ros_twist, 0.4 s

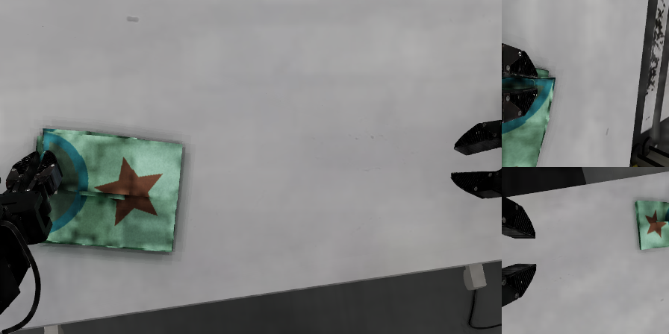R 364 -314 165, 21 53 -82, 93 -37 0, 31. L 498 255 42, 74 -18 -65, -10 -98 17, 12. Camera 139 8 1161, 26 -4 -96, -17 -99 0

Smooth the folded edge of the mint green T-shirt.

right_twist: {linear: {x: 0.000, y: 0.000, z: 0.000}, angular: {x: 0.00, y: 0.00, z: 0.00}}
right_gripper: {position: 0.032}
left_twist: {linear: {x: -0.010, y: 0.003, z: 0.046}, angular: {x: 0.01, y: 0.02, z: 0.01}}
left_gripper: {position: 0.032}
